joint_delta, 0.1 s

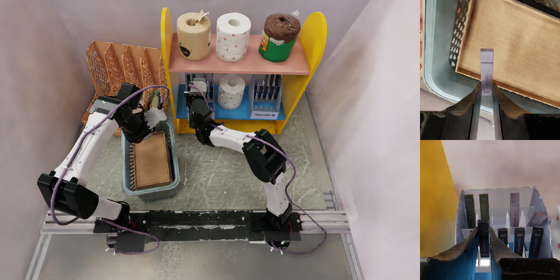R joints 46 118 81 46 42 -4, 485 25 254, 99 6 13, 6 -100 -4, 13. L joints -18 82 85 -76 7 44, 262 228 213, 25 -21 -95, -87 -48 -13, 13. Camera -178 -8 951, 51 -3 -86, -1 -100 3

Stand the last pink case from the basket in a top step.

R501498496478500497487 L507480498514552505487
